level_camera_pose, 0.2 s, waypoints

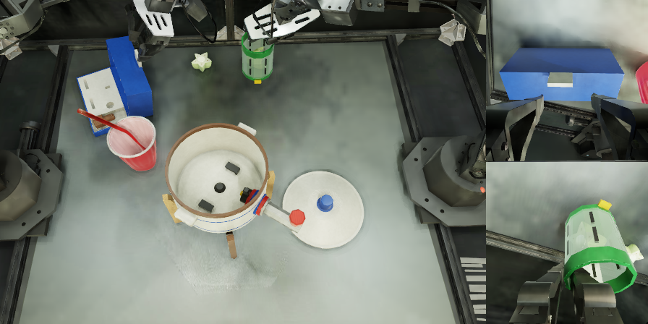R 58 642 623, -17 89 42, -91 2 -41, 4. L -230 631 589, -39 91 -14, 40 3 -92, 51. Camera 778, 0 90 44, 100 0 0
R515661406483589542409502459004 L442658397461591486540503408051

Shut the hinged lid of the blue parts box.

R513652400481588543410502456000 L441659399462591483541500409052
